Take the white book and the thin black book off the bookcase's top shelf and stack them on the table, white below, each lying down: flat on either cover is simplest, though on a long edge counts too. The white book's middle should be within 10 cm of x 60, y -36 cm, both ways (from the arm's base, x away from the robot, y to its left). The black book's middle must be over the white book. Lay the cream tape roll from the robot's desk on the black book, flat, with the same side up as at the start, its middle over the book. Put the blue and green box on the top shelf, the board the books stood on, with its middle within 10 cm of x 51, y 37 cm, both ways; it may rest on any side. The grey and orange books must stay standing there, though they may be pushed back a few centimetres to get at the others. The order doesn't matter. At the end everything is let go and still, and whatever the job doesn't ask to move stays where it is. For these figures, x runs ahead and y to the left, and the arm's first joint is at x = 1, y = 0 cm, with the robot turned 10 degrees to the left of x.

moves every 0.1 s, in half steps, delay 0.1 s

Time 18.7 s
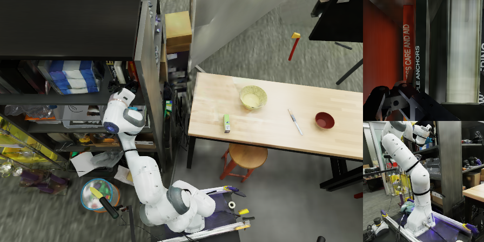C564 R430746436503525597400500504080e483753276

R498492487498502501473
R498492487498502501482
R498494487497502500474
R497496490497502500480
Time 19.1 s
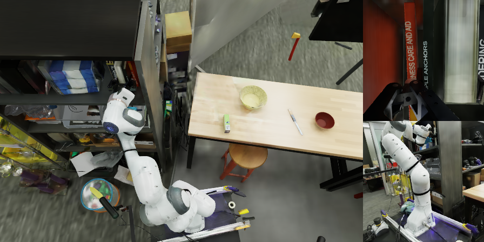C564 R429744436503525597400500503061e483753276

R499498488497502500460
R499500488497502500460
R499500488497502500460
R499500488497502500460
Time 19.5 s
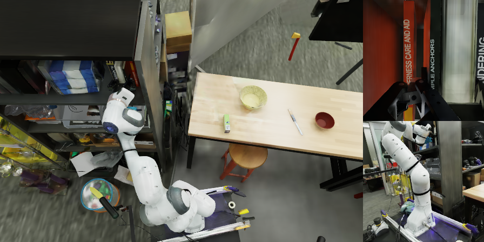C564 R429744436503525597400500503050e483753276

R499500488
R499500488
R499500488
R499500491
R499500491
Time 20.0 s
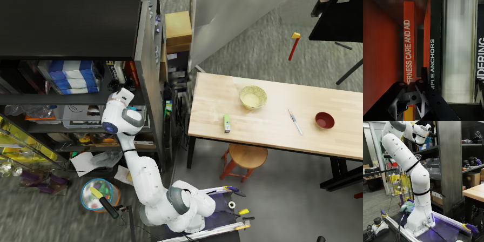C564 R429744435504525597400500504050e483753275

R498484494
R499468496
R500446490
R500424486
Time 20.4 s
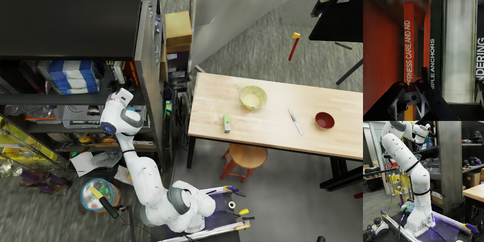C564 R429744434505527596400500505050e484753275

R500406476
R501394467
R503408473506496501490
R506430484507498500490
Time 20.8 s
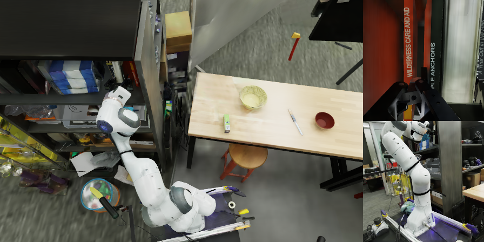C564 R428737431505529596400500506050e486752275

R507448495507498500490
R508458501507498500490
R508460501507498500490
R508460501507498500490
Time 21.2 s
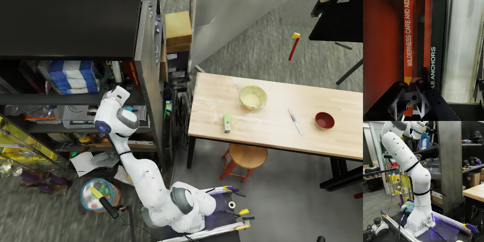C564 R428734429505529596400500506050e487752275

R508460501507498500490
R508460501507498500490
R507470495507498500490
R506484488507498500490
R503504480507498500490
R499522471506498498490
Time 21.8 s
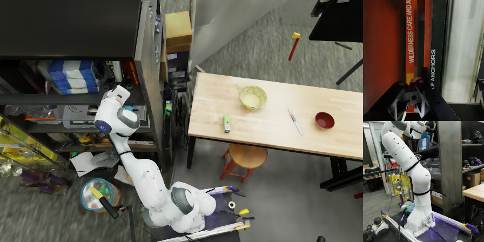C564 R428733429505528596400500506050e487752275

R500536466504498499490
R501550460
R503558459
R504566460
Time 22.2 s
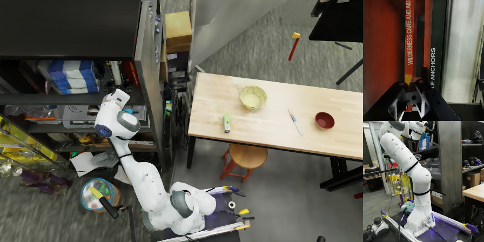C564 R428735426505527596400502504050e487753271

R506562467
R506560474
R507550483
R509544491499500506490
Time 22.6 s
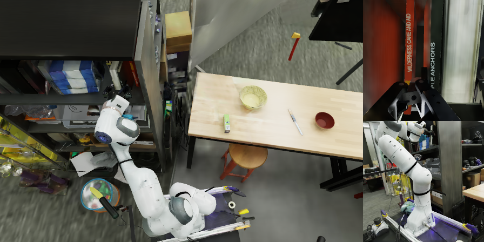C564 R427739421505525597400503504050e486755266

R509538496499500506516
R509536499499500506516
R509534499499500506516
R509534499498500504511
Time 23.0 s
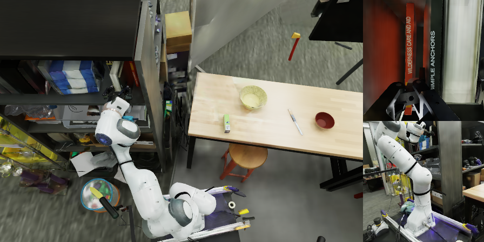C564 R427739421504525597400502504059e486756265

R510536500
R510538500
R507538500
R507538500
R507538500
R507538500
R507538500
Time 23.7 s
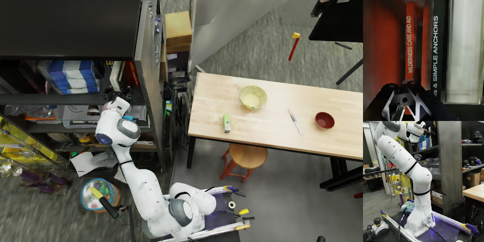C564 R427739421504525597400502504066e486756264

R506532498
R507522495
R506510498
R505498504
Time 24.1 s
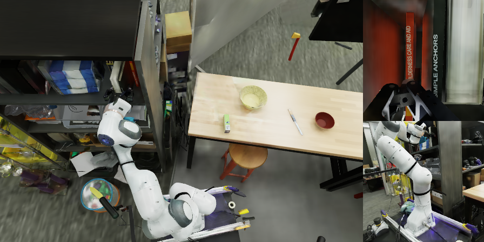C564 R427743421504526597400501504066e486756264

R504492509
R506480518
R505470528
R505462535
R502460540
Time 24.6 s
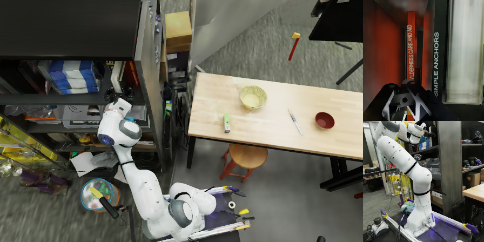C564 R428742421504525597400500504066e486756264

R501468536
R499478530
R498484526
R498488521
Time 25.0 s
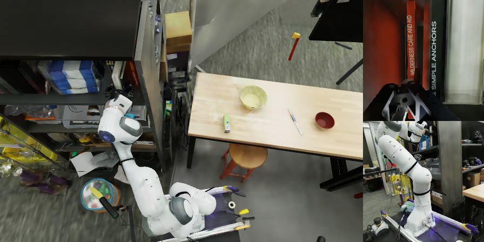C564 R428739423503525597400499504066e486755266

R499488520
R499488520
R499488520
R499488520
R499488520
R499488520
R500490517
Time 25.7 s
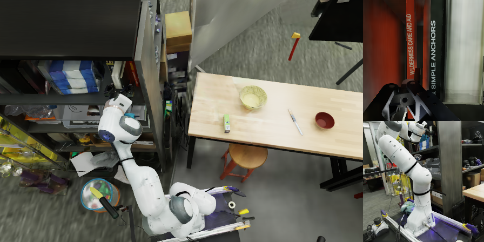C564 R428739424503525597400499504066e486755267

R499494513
R499500508
R497502502
R497504500
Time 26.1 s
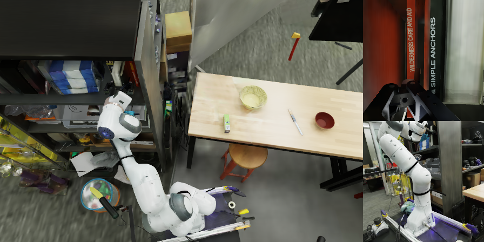C564 R429737426504526597400500504066e486754269

R497504500
R499504498
R499504498
R499504498
R499504498
R499504498
R499504498
R499504498
R499504498500500500460
R499504498500500500460
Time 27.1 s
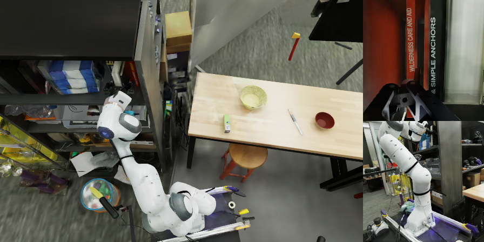C564 R428737426504526597400500504065e486754269

R500504500500500500460
R498502501500500500460
R499500498500500500460
R499500498500500500460
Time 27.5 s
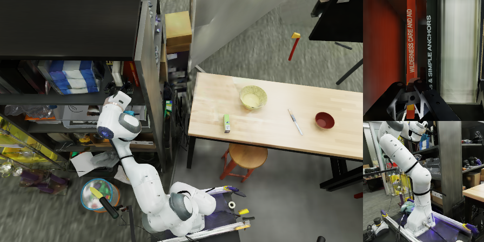C564 R428737426504526596400500504053e486754270

R499500498500500500460
R499500498
R499500498
R499500498
R499500498
R498484497
R498468494
R498448487
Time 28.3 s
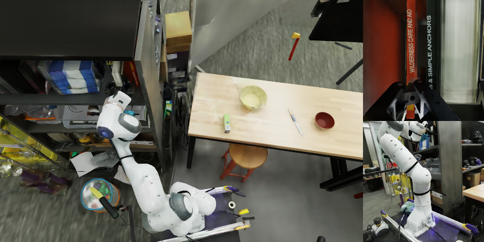C564 R428737426505527596400501505053e486754270

R499430481
R496414473
R495404469505496504490
R496404466505496504490
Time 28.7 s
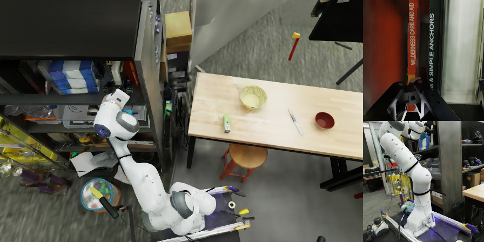C564 R428733425507528596400502506051e487753271

R498406462506496505490
R498424470505496504490
R499440478505496504490
R501452484505496504490
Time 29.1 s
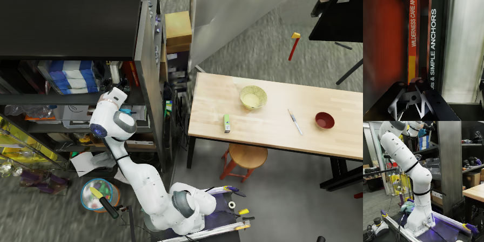C564 R428726422507528596400502506050e488752271

R501456487508494504490
R499458488508494504490
R501456487508494504490
R500456486508494504490
R500456486508494504490
R499448464508496504490
R498442442508496504490
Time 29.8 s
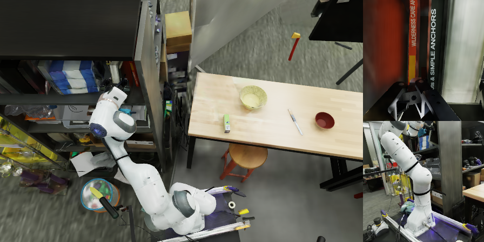C564 R428726422507529595400502506050e489752271

R498440414508496504490
R500438392510498503490
R504442399510498503490
R510450393511500502490
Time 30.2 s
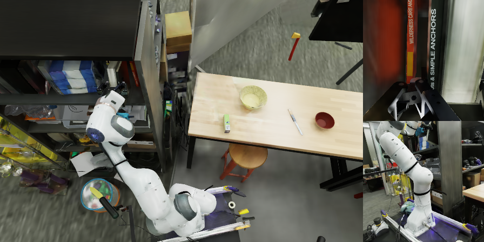C564 R426724413505530595400501505050e491753267

R514458392511502502490
R516466388508502501490
R517466407510502503490
R519468406510500503490
